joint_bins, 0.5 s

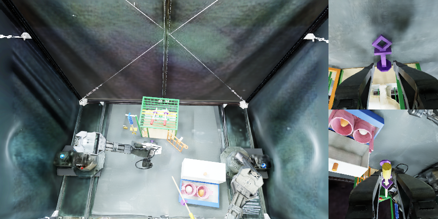R joints 52 27 -47 -25 117 -74, -293 -137 289, 37 19 -91, -46 89 0, 13. L joints 2 18 21 31 51 77, 110 74 32, 41 -5 -91, 11 99 -1, 30. Camera -216 10 1234, 44 -1 -90, 1 -100 2

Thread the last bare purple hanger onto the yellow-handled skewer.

128 128 128 128 128 128 0 130 134 129 131 121 125 129
